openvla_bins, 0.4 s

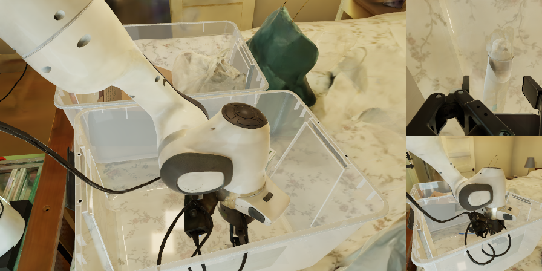R 72 236 669, 3 78 62, -6 -62 78, 66. Camera 670, 0 -69 -73

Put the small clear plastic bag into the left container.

128 154 148 128 127 129 192
